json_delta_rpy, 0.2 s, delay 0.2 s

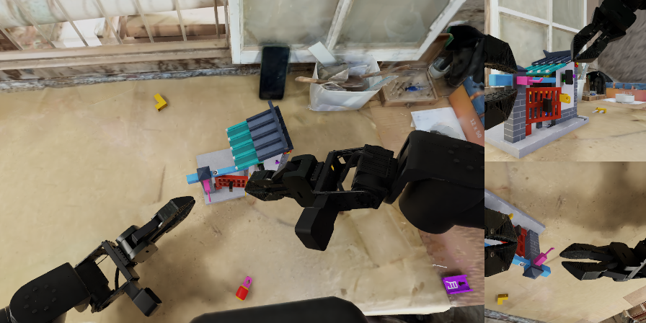R 344 -12 165, 19 69 -69, 54 52 67, 0. L 339 124 120, 64 -77 -1, -1 1 -100, 22. Camera 164 16 718, 40 -3 -91, -7 -100 0

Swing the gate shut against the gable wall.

{"right": {"position": {"x": -3.9, "y": -11.6, "z": -10.3}, "rotation": {"roll": -11.4, "pitch": -1.2, "yaw": 11.1}}, "left": {"grip": 0.24}}
